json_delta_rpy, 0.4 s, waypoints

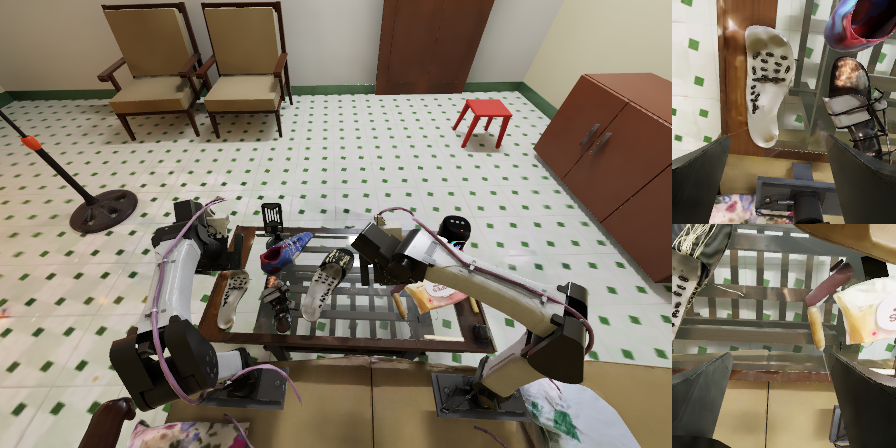R 235 -57 279, 55 -1 -84, 6 -100 5, 87. L 256 398 259, 41 5 -91, 12 -99 0, 87. Camera -108 53 899, 65 3 -76, 4 -100 -1

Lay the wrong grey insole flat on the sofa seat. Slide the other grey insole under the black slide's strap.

{"right": {"position": {"x": -3.9, "y": 162.5, "z": -55.6}, "rotation": {"roll": 2.6, "pitch": -8.4, "yaw": -5.3}}, "left": {"position": {"x": -11.6, "y": 22.3, "z": -73.1}, "rotation": {"roll": -0.1, "pitch": -0.4, "yaw": 1.7}}}
